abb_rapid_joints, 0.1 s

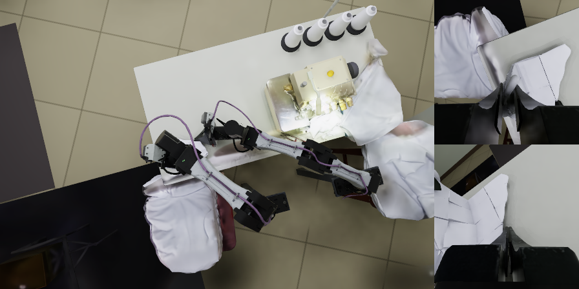R joints 54 160 122 25 -22 23, 357 410 18, 22 95 -21, 84 -30 -45, 0. L joints 39 108 86 -45 -26 -25, 282 515 99, -1 56 -83, 93 -30 -21, 16. Camera 263 350 1072, 5 -2 -100, -26 -97 0
T_ROB_R: MoveAbsJ [53.7,160.3,122.0,25.2,-22.4,22.6], vmax, fine, tool0;
T_ROB_R: g_MoveTo 0.0;
T_ROB_L: MoveAbsJ [38.7,108.5,85.8,-45.0,-26.3,-25.0], vmax, fine, tool0;
T_ROB_L: g_MoveTo 15.8;

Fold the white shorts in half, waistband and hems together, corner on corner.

T_ROB_R: MoveAbsJ [53.6,160.4,122.0,26.9,-22.5,22.7], vmax, fine, tool0;
T_ROB_L: MoveAbsJ [38.7,108.5,85.6,-45.2,-25.2,-25.5], vmax, fine, tool0;
T_ROB_L: g_MoveTo 0.0;
